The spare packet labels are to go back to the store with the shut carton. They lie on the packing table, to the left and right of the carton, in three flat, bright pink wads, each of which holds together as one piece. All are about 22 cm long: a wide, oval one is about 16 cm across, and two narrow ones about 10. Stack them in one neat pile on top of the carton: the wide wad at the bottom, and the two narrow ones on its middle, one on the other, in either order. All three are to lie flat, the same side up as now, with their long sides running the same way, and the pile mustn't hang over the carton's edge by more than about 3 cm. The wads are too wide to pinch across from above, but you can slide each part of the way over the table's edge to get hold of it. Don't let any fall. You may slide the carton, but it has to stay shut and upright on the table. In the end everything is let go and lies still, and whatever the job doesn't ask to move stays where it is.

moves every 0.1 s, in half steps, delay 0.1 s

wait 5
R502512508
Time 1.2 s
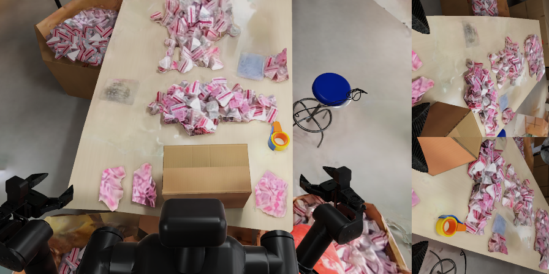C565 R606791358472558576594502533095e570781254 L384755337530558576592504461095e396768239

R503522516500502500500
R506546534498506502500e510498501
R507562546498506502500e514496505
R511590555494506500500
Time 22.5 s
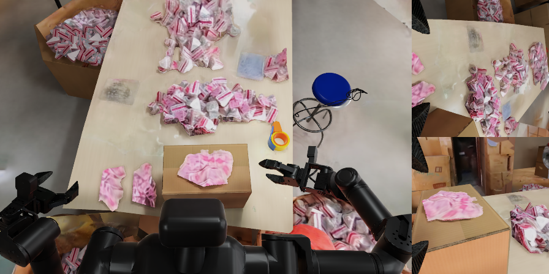C565 R553790356418547533544588482094e625716271 L383766343523560577595504468095e400770239

L511618553488484495500
L513618557490482495500
L515618559490482495500
L515618561490484497500
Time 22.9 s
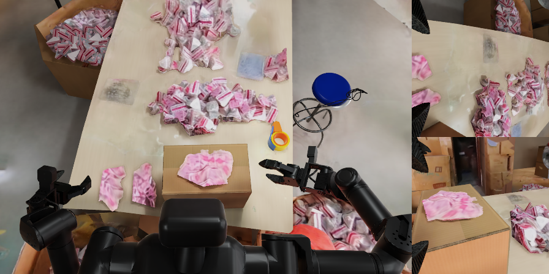C565 R553790356418547533544588482094e625716271 L382789353513565575598501482095e407775242

L513616561490484497495
L513618561490482495495
L513616561490482495488
L512616563490482497490
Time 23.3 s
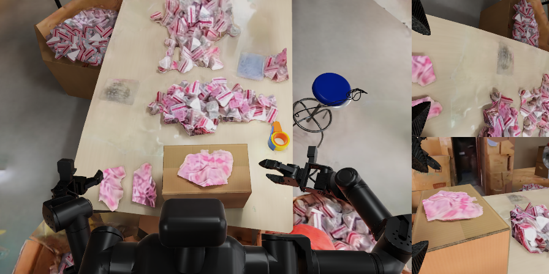C565 R553790356418547533544588482094e625716271 L383813365503570571600500496092e415781251

L510614563490482497481
L512616563492482496485e529512562
L510614563492482498478e522506565
L507616558490482497484
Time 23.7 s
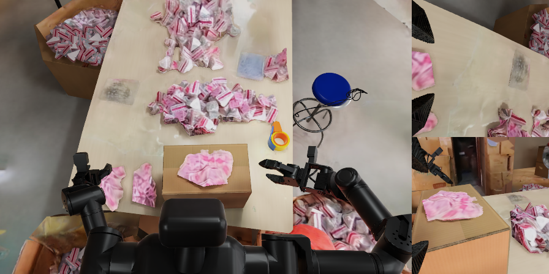C565 R553790356418547533544588482094e625716271 L383836376493575566599500511073e423784264

L510614563490482497480
L508612563490482497486
L509602559492486498484e492486578
L505592552494488498489e476480573
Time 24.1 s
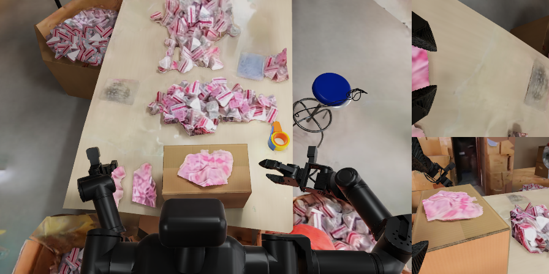C565 R553790356418547533544588482094e625716271 L384860388486579559597500524051e428784279

L496572536496492500491
L502556530496496498495
L499536522
L499520516
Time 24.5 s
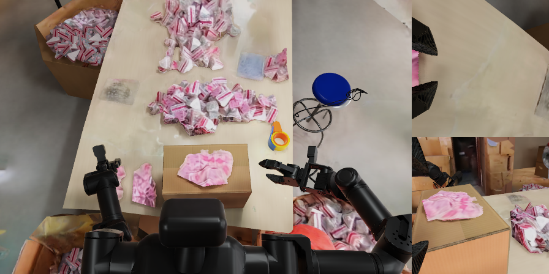C565 R553790356418547533544588482094e625716271 L383874395483581556596500529041e424780290

L500508508e482494505
Le482498497
L496500500
L500502498
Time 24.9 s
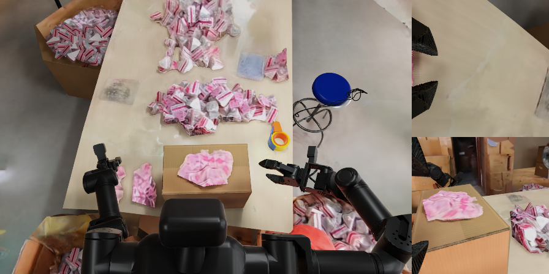C565 R553790356418547533544588482094e625716271 L383875396483581556596500529041e422779293

L500502498
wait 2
L500510498
L498520498
L498532496
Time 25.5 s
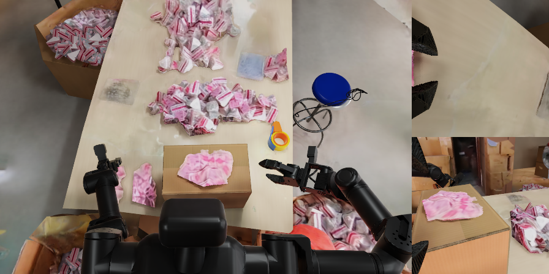C565 R553790356418547533544588482094e625716271 L383877396483581556596500529041e421778294

L498538498
L500538494
L502532492
L505524486
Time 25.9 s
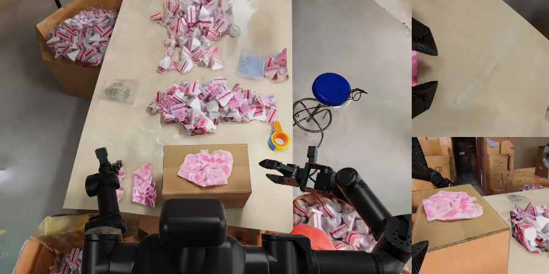C565 R553790356418547533544588482094e625716271 L383884395483581556596500529041e420776297

L505520480496500500500e488500491
L508514468484500495500e484498495
L507512454470502494500
L511502453470500492500
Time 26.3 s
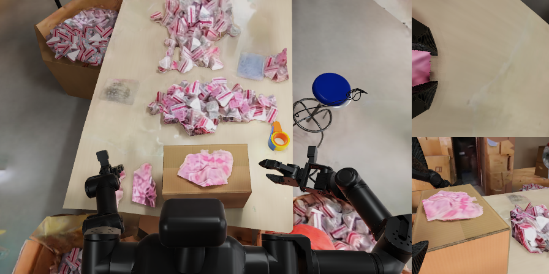C565 R553790356418547533544588482094e625716271 L384888389485586549596500529041e418776298

L513502447471500490500
L513502441480500493500
L514500439488500497500
L511502449
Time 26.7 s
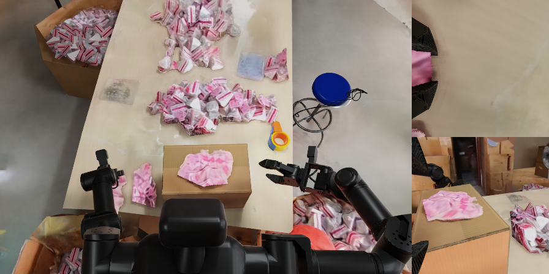C565 R553790356418547533544588482094e625716271 L387888379489593534596500529041e417776296

L508502458e491516453
L503500480e486506471
L497502488
hold
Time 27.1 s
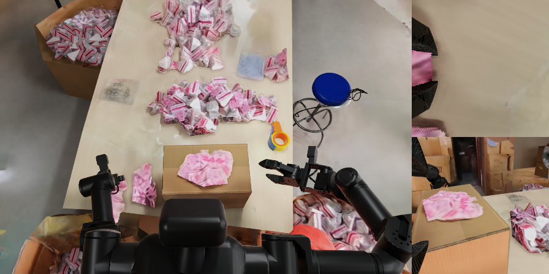C565 R553790356418547533544588482094e625716271 L388888373490594533595500530041e416779289

hold
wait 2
L500492502
L498482504502498498500
L498462500511490491500
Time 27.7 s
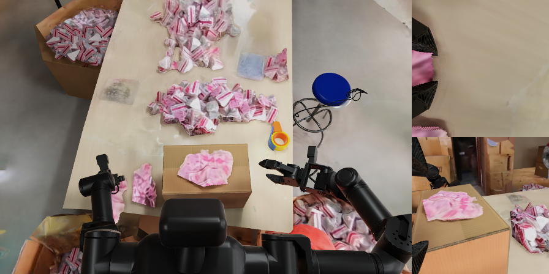C565 R553790356418547533544588482094e625716271 L389887373490594533596500529041e416779287

L497446488517482485500
L501442456527468478506
L506444430534458470506
L504460394536450464512e555514339
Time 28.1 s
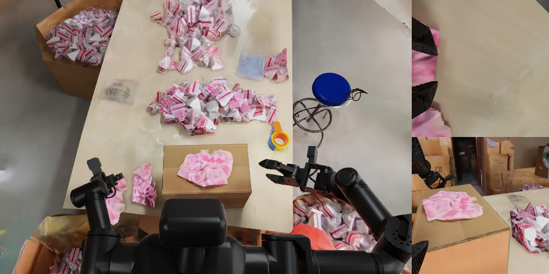C565 R553790356418547533544588482094e625716271 L391875370497588547588481543043e420782273

L501466386540448464509e561496337
L498484368536450466511
L505488372538450462508
L506500368536450464507
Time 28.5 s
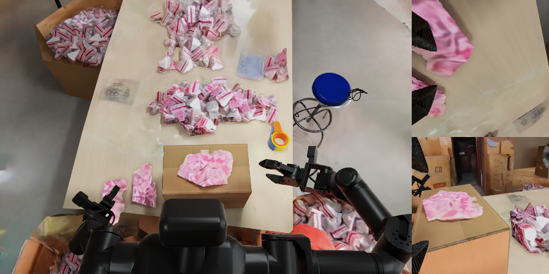C565 R553790356418547533544588482094e625716271 L393866352498570572559443557055e430781242

L516516365534452462500e499438382
L524526369534454462500
L521532375532456464500
L520534401530460466500
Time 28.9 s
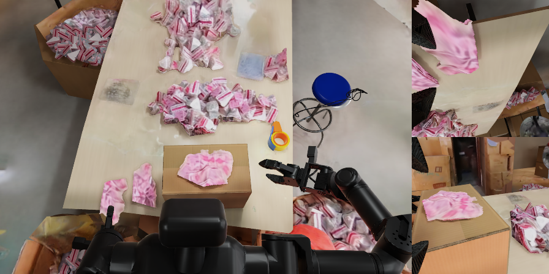C565 R553790356418547533544588482094e625716271 L394866329486547587519415549060e431772222

L516536423526464471500
L513530455519476481500
L513526479511486487500
L502512496506492492500e487508511
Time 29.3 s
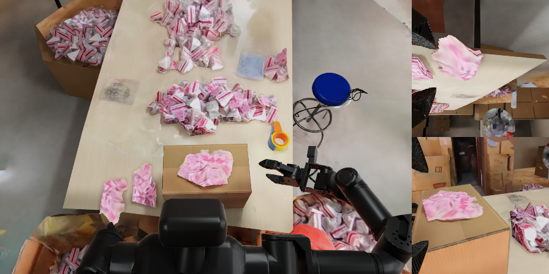C565 R553790356418547533544588482094e625716271 L397871315474535590493407535060e433771221

L502504502e488502503
L502500504
hold
hold
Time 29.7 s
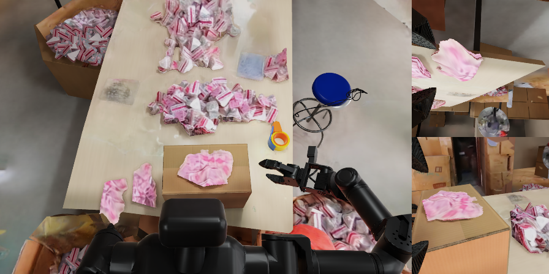C565 R553790356418547533544588482094e625716271 L397872315472534590490406533060e432772223

L500510502
L500520502
L500540502
L502556504e471530558
L499552516e468530564
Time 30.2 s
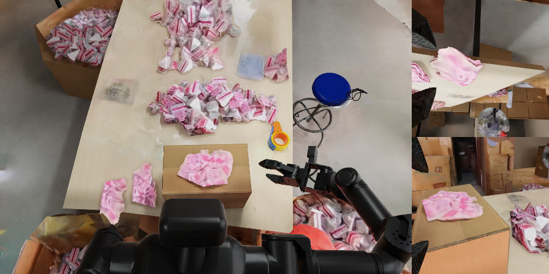C565 R553790356418547533544588482094e625716271 L397878314472534590490406532060e430775228

L501544526
L494526536
L488516541
L485510545
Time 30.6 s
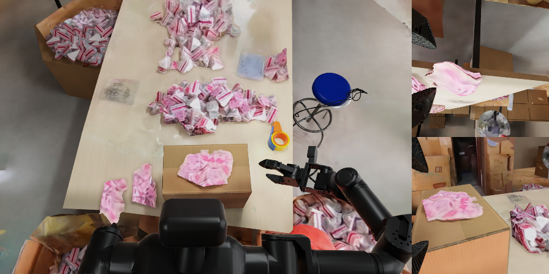C565 R553790356418547533544588482094e625716271 L396886319472534590490406533060e426780239

L488510543
L488508541500500500496
L488508539e482506539
L490504531e482504531
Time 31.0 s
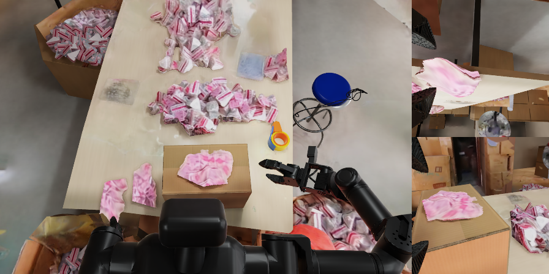C565 R553790356418547533544588482094e625716271 L393888326472535590490406533059e425782246

L501502524
L501502510
L498500504
hold
